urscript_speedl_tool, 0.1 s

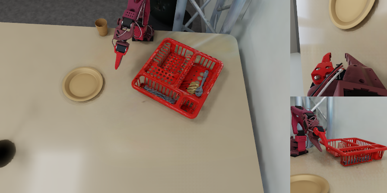R -105 643 463, -27 73 -63, 3 66 75, 29. Camera 740, 0 89 45, 100 0 0

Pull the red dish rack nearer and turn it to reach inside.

speedl(in_tool([-0.033, -0.009, -0.018, -0.14, -0.14, -0.69]), a=5)
rq_move(180)
